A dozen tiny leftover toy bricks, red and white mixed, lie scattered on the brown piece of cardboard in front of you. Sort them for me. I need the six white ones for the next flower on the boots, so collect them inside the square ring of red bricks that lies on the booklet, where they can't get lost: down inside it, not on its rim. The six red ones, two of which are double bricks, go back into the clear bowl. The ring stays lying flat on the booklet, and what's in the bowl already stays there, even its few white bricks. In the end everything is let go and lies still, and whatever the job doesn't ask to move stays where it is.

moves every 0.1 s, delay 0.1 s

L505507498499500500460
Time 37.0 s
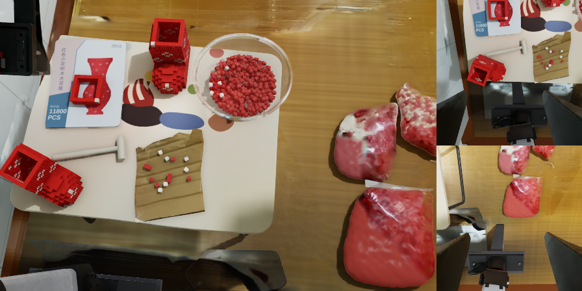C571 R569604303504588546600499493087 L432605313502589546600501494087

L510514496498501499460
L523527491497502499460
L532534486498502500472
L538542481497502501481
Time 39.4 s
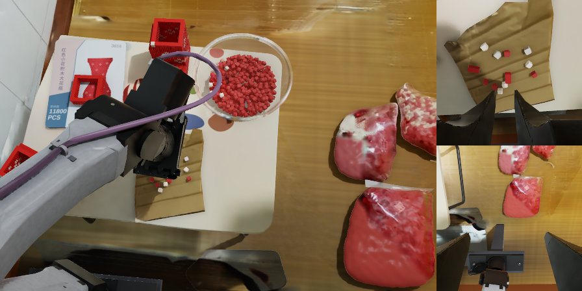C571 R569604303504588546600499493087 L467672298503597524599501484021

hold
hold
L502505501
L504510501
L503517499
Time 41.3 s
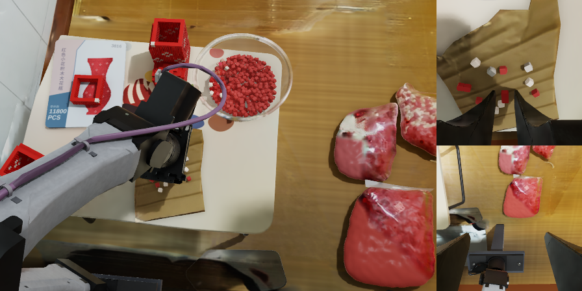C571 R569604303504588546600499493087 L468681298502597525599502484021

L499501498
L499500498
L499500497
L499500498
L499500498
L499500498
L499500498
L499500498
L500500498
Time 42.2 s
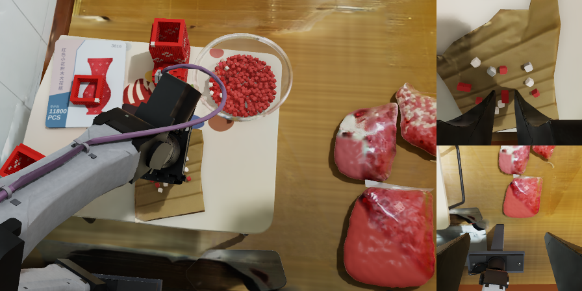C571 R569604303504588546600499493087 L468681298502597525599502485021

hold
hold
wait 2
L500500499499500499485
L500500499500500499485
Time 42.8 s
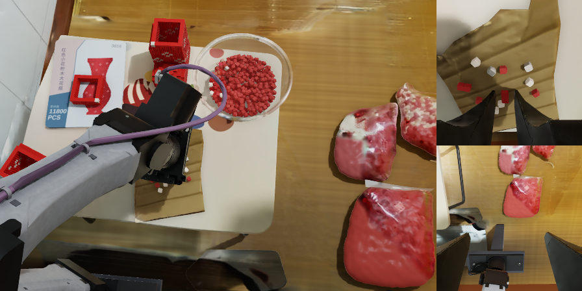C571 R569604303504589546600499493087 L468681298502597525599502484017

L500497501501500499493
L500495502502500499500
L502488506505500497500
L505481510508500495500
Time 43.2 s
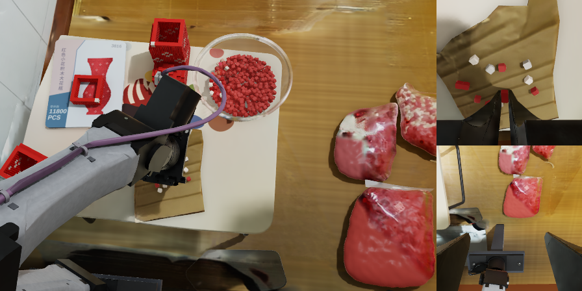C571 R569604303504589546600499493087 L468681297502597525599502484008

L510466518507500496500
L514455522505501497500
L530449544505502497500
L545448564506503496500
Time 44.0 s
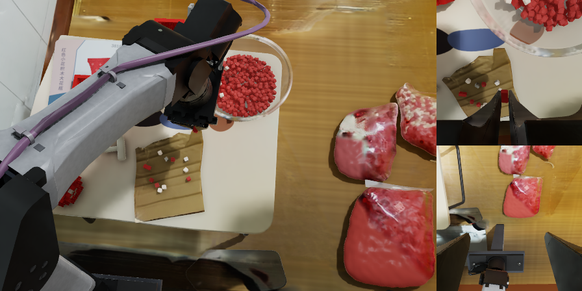C571 R569604303504589546600499493087 L484663318503597524598502481008

L547512563502503499500
L540525552502503498500
L525526532502502498500
L516521521503502498500
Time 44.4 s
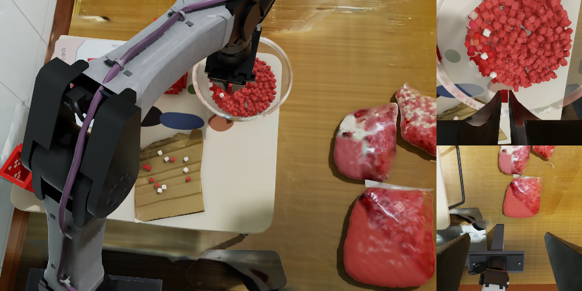C571 R569604303504589546600499493087 L496670335501598521598503479008

L511508514504502497500
L508501511503502498500
L506501508
L505501507
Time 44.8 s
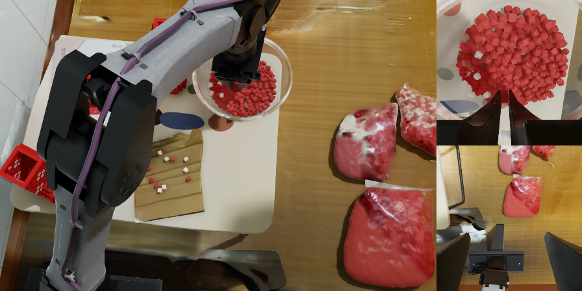C571 R569604303504589546600499493087 L498673338503597523598502479008

L506501508
L505501507
L506500508
L505497507
L504496505
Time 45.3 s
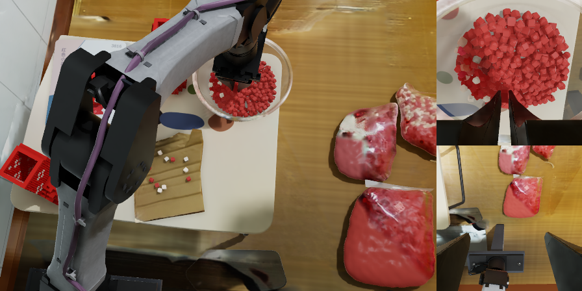C571 R569604303504589546600499493087 L499674339502597523598503478008

L503497503
L502499501
L502499501
hold
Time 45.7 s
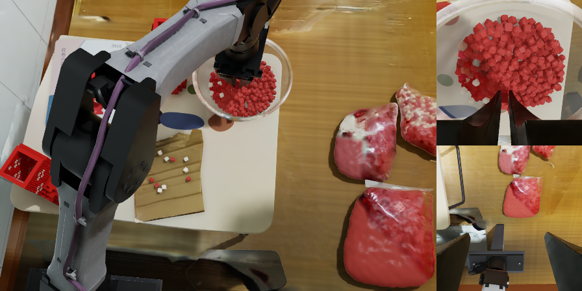C571 R569604303504589546600499493087 L499673340503597524597502478008

hold
hold
L500500500500500499520
L500501500500500500520
L501491502502500498513
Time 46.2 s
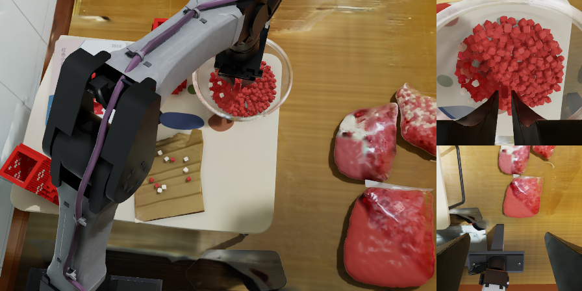C571 R569604303504589546600499493087 L500673340504597524597502477020

L502482504504500497500
L497469499504500497500
L492456494503500498500
L474451478503502498500
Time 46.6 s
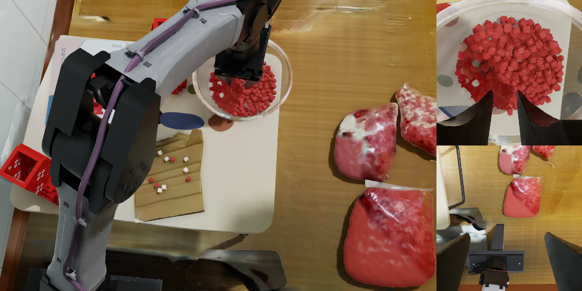C571 R569604303504589546600499493087 L499672339503597523597503477027

L459452468505503497500
L445469454503504498500
L436487450501503499500
L434506447498504501500
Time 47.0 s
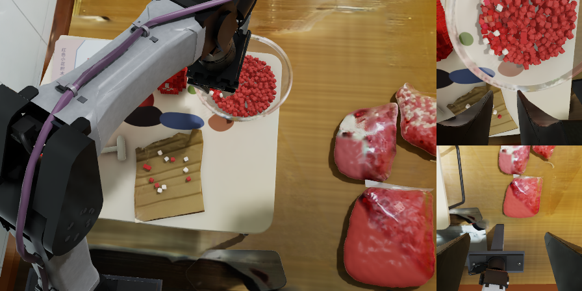C571 R569604303504589546600499493087 L488660328506596527597501474027

L435515444498505501500
L439522442498506501500
L442527440498506501500
L457531454499505500500
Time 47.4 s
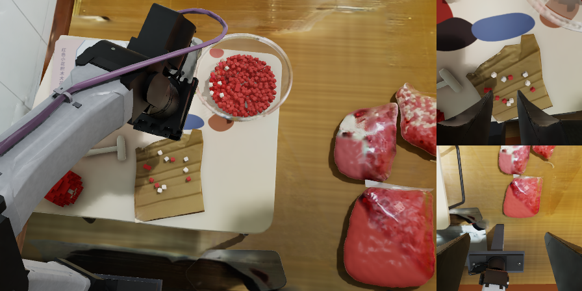C571 R569604303504589546600499493087 L467666310506597525596502471027

L469533467499504500500
L483529482499503500500
L489525487498502500500
L494519495
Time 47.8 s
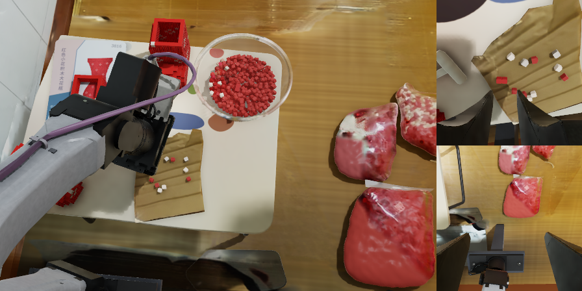C571 R569604303504589546600499493087 L459675302507596526595502468027

L495518496497500500500
L495517494496499501500
L495514493496499501500
L494511492497499501500
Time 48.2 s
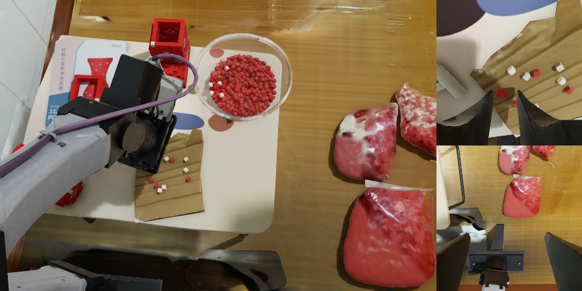C571 R569604303504589546600499493087 L459679304508596526594502466027

L494508492497499500500
L494507491
L494507491497499500500
L494506491497499501500
L494506491497499501500
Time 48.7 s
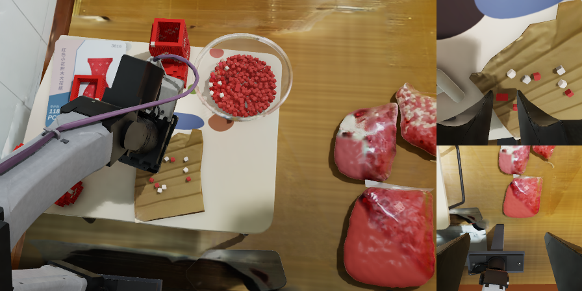C571 R569604303504589546600499493087 L459680304508596526594502466027

L495505492
L496504494
L498502496
L498501497
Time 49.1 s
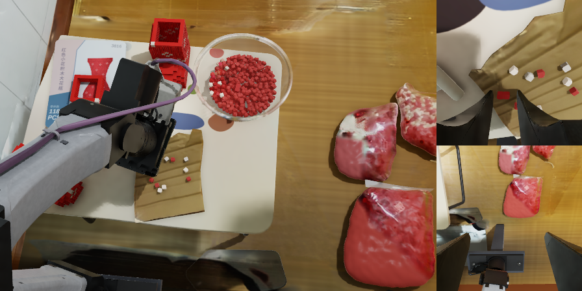C571 R569604303504589546600499493087 L458681303507597524594501467027

L499501497
L499501498
L499501498
L499501498
L499501498
L499501498
L499501498
hold
L499501498
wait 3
L500500499500500500479
L500500499500500500479
L499497501501500500489
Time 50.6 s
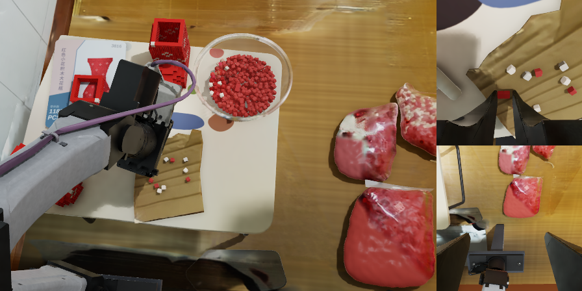C571 R569604303504589546600499493087 L459681302508597524594500467015

L499495503503499500494
L500488507506499499494
L501481511509499498494
L507467516508500498490
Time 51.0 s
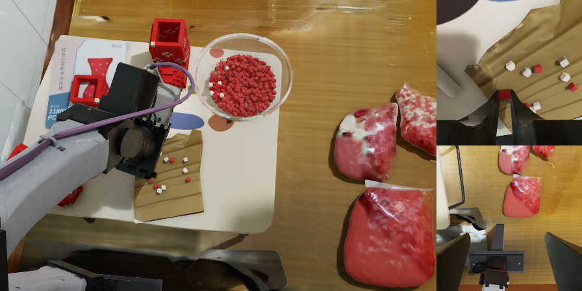C571 R569604303504589546600499493087 L458681301509597524594500467012

L514454522507500498490
L532448540507500498490
L550444556510500497490
L561455560507500497490
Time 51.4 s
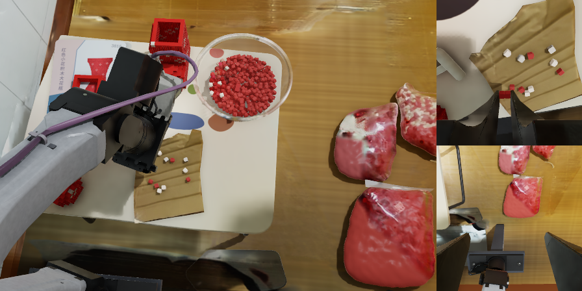C571 R569604303504589546600499493087 L462671303507597523594501465012

L564467556505498498490
L566476557504498498490
L567481556504497498490
L566490556504497497490
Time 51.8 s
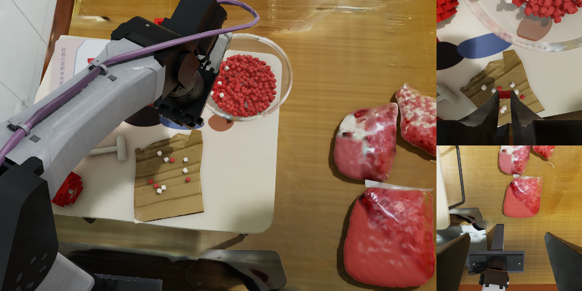C571 R569604303504589546600499493087 L480664319506598521592502462012

L567497555504498497490
L556509545504498497490
L547518537504498497490
L531517525504498497490
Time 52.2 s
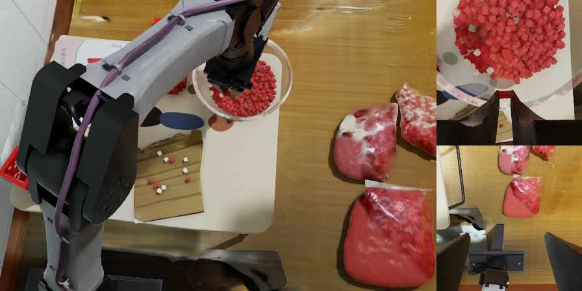C571 R569604303504589546600499493087 L497669333505598519592502461012

L522511519505498496490
L517500515506498496490
L514494512506498496490
L512494509504498497490
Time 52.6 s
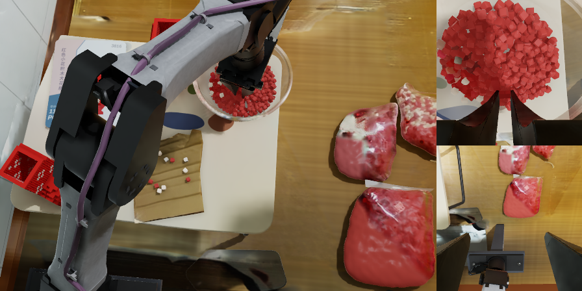C571 R569604303504589546600499493087 L501675336506598519592502462012

L512494508504498498490
L512494508504499498490
L512494508504499498490
L511494508503499497490
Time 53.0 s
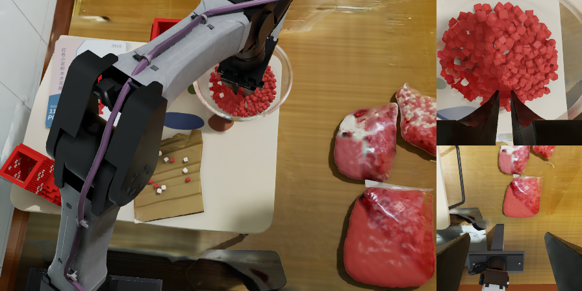C571 R569604303504589546600499493087 L501675336506598520593502462012

L508494508503499498490
L505495506
L502497503
hold
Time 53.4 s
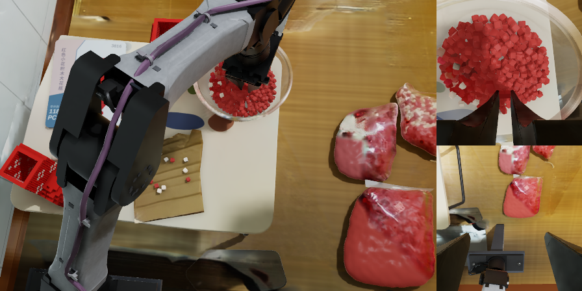C571 R569604303504589546600499493087 L503674338507597523593502463012

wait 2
L500500500500500500514
L500501500500500500508
L502491503502500498506
L504481505504500497500
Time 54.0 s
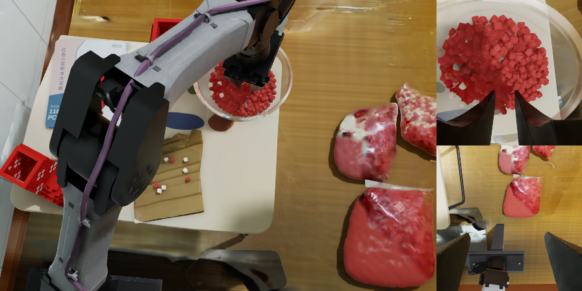C571 R569604303504589546600499493087 L504673338507597523593502463022

L500468500504501497500
L496457495503501497500
L481454474502502498500
L470451461504503497500
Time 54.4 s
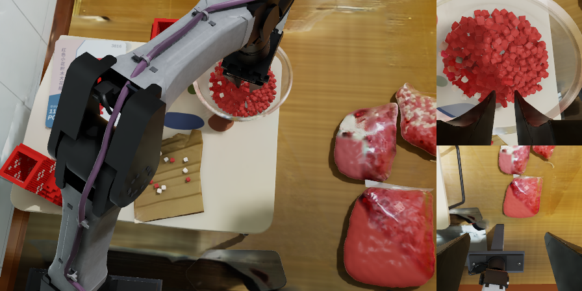C571 R569604303504589546600499493087 L503670337507597522593502463021

L457467445503503498500
L453488439501504499500
L450511437498505501500
L449523437497505502500
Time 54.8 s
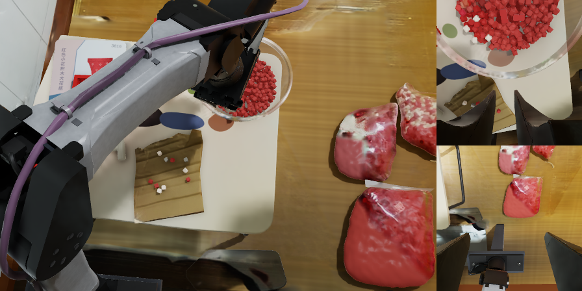C571 R569604303504589546600499493087 L491661321509596526592501462021

L456530445497505501500
L462533453498504500500
L474529470498503500500
L483525480497502500500
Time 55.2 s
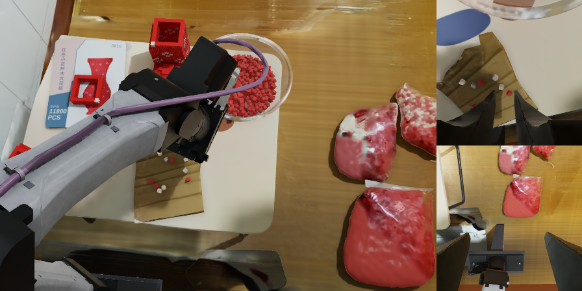C571 R569604303504589546600499493087 L479672305508597525591503458021

L491513490
L492507491
L492504491
L492504491
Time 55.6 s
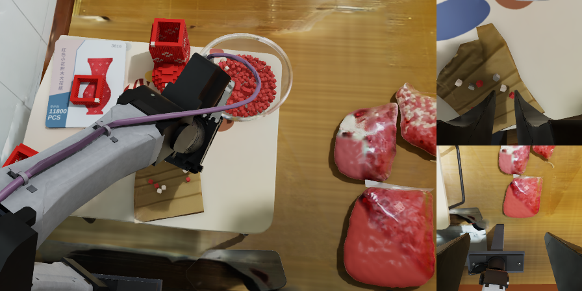C571 R569604303504589546600499493087 L478675303508596525591503458021

L492504491
L495502493
L499498497
L500497499
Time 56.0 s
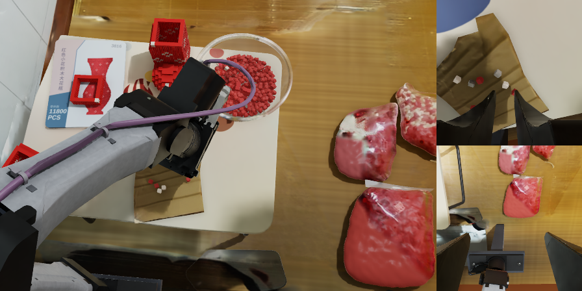C571 R569604303504589546600499493087 L476677301508597522590502457021

hold
hold
hold
hold
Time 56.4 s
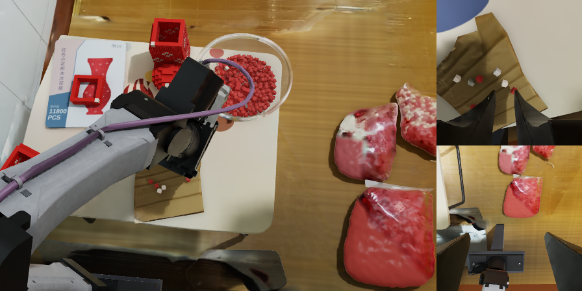C571 R569604303504589546600499493087 L476676301509597523590501457021

hold
L499506500
L498512501
L499515501
L499516499
L499514498
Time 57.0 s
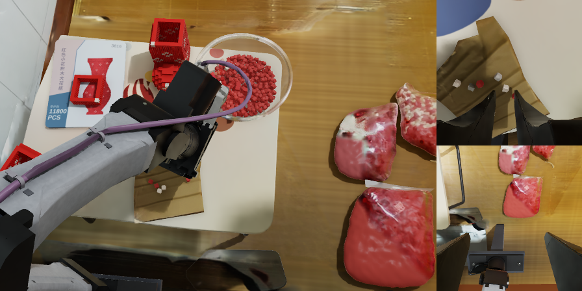C571 R569604303504589546600499493087 L476678302511596525590501457021

L499512497497500502500
L499508498
L500507498
L500507498
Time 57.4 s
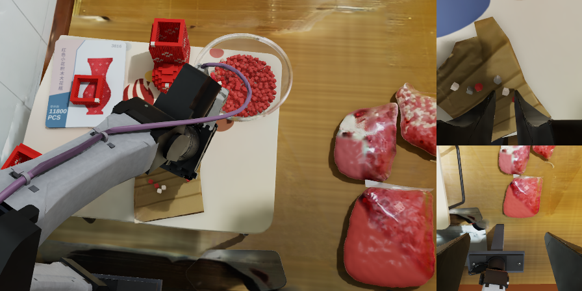C571 R569604303504589546600499493087 L476679301510596524590501457021

L500507498
L500505499
L500503499
hold
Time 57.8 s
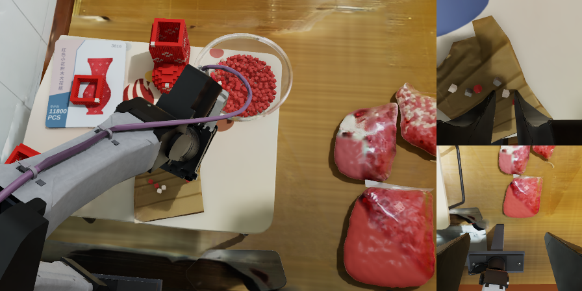C571 R569604303504589546600499493087 L475681301509597523590501457021

hold
hold
L500500500500500500485
L500500500500500500485
L500497502502500500493
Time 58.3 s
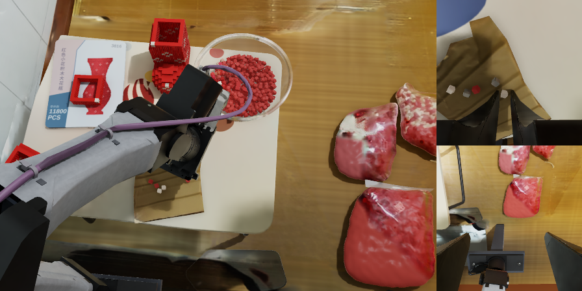C571 R569604303504589546600499493087 L476681301510597522590500457010

L500494503503500500500
L501487506505499498500
L503479509508499496500
L495468514508498496500
L486461518506496498500
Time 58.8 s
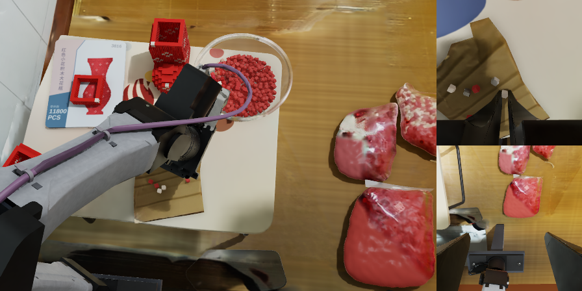C571 R569604303504589546600499493087 L476679301512596524590500457007

L468462531504493499500
L460463547505492498500
L451469553505492498500
L450476552503494498500
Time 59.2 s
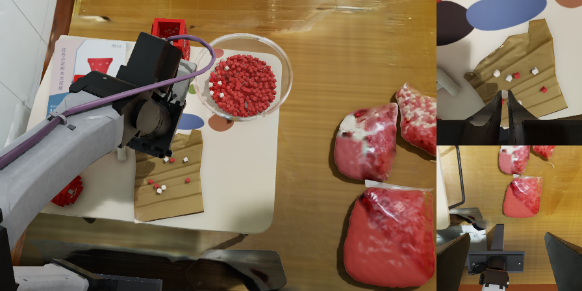C571 R569604303504589546600499493087 L463671309508596525595501469007

L448486549500494499500
L448490547500495499500
L447493548501494500500
L446496548501494500500
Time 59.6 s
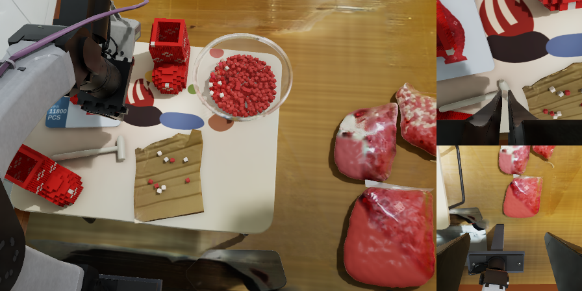C571 R569604303504589546600499493087 L444669324504597524598500482007

L452502544501495500500
L459507538501496500500
L476509526
L488509517
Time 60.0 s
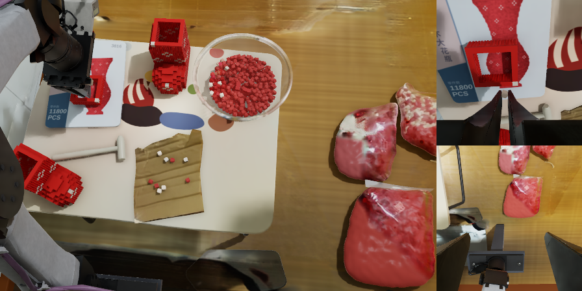C571 R569604303504589546600499493087 L428673336501598521600501491007

L496501512504501499500
L498496510504501499500
L499494507
L499494506
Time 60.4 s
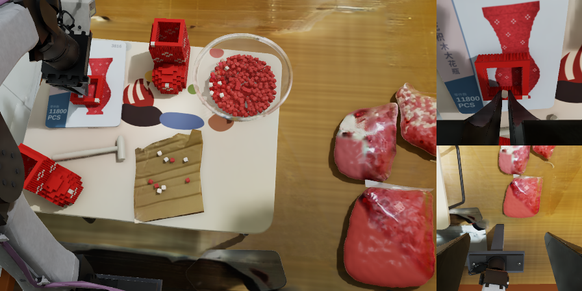C571 R569604303504589546600499493087 L426676338501598522600501491007

L499494506
L499494506
L499494506
L499494506
L500495505
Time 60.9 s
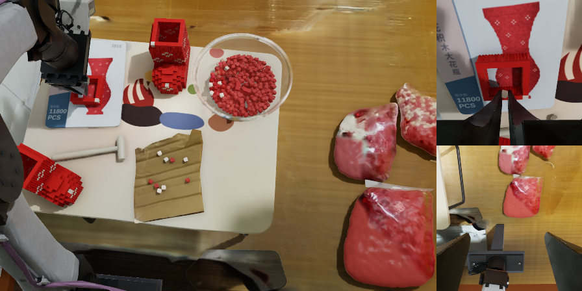C571 R569604303504589546600499493087 L426675338502597523600500491007

L500497503
L500498501
L500498501
L500498501
hold
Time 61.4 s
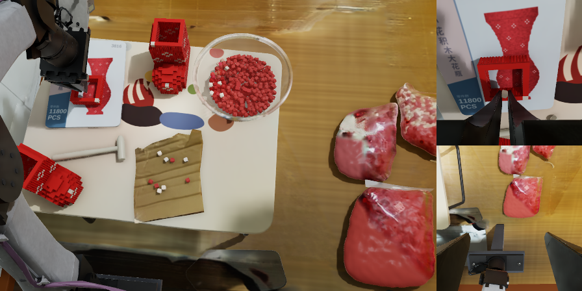C571 R569604303504589546600499493087 L426675339502597524600500491007

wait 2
L500505498498500500505
L500510497497500500500
L500512496496500500500
L500515495495500500500
L500513496496500500514
L500510497497500500505
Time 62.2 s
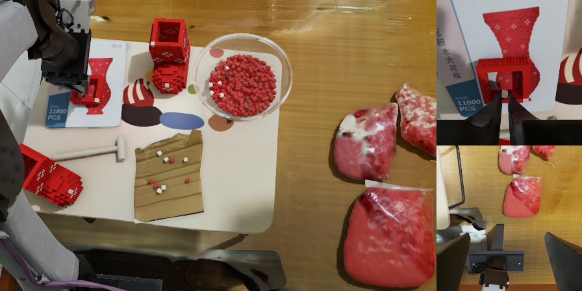C571 R569604303504589546600499493087 L426676339502597522600500491008

L500495501501500501500
L499482504505500501500
L508471497505504501500
L516462489505509501500
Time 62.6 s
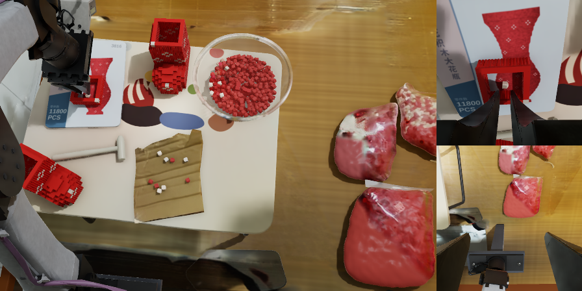C571 R569604303504589546600499493087 L426676339502597522600500490012

L535464473504518501516
L555476458502527501516
L567493442498533500509
L567504437496535500500
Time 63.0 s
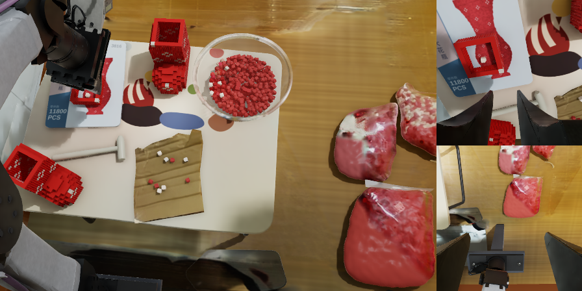C571 R569604303504589546600499493087 L437664332506596527596502472027

L563510437496535500500
L562512437497534501500
L556517434498533500500
L551521432498532500500
